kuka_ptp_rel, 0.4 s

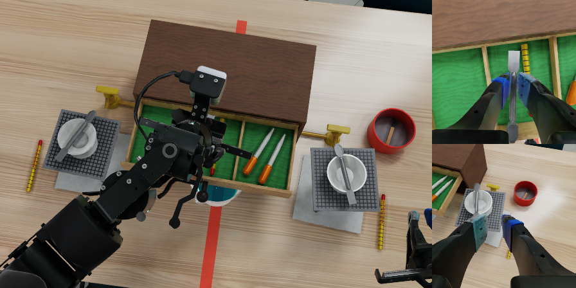R joints -53 32 42 121 49 27 -25, 224 -270 251, 83 23 -51, 26 -97 0, 13. L joints -23 -9 40 92 -12 30 76, 333 28 144, 48 -9 -87, -17 -99 0, 6. Camera 66 -31 899, 31 5 -95, 16 -99 0

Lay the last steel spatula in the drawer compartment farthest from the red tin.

R: GRIP(12.9)
L: PTP_REL {A1 -0.55, A2 -2.14, A3 -1.75, A4 2.78, A5 -0.80, A6 0.52, A7 3.29}
L: GRIP(0.0)
